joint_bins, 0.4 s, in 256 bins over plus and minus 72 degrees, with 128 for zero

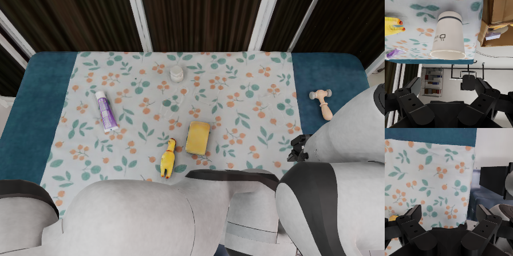R joints 1 -40 0 -154 1 113 45, 330 -242 305, -2 0 -100, -100 -2 2, 85. L joints -8 27 -53 -134 53 79 -39, 290 61 146, 26 87 -41, -96 27 -4, 85. Camera 211 -16 867, 41 0 -91, -3 -100 -1

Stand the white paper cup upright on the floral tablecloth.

128 128 128 128 128 128 128 255 128 128 129 128 128 128 129 255
